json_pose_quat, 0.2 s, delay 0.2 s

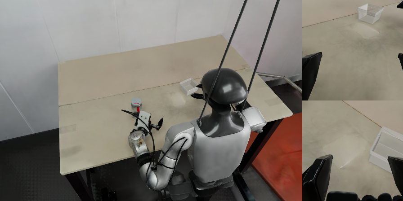R 346 -76 103, 65 60 -47, 72 -69 10, 63. L 235 175 94, 76 -63 -18, -63 -77 7, 86. Camera -409 336 944, 65 -15 -74, -22 -97 0
{"right": {"position": [0.346, -0.076, 0.103], "rotation": [0.162, -0.777, -0.358, -0.491], "gripper": 0.063}, "left": {"position": [0.235, 0.175, 0.094], "rotation": [0.239, 0.731, -0.236, 0.593], "gripper": 0.086}}

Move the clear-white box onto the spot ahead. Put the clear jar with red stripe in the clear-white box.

{"right": {"position": [0.405, -0.058, 0.088], "rotation": [0.035, -0.847, -0.217, -0.483], "gripper": 0.040}, "left": {"position": [0.256, 0.235, 0.079], "rotation": [0.122, 0.716, -0.118, 0.677]}}
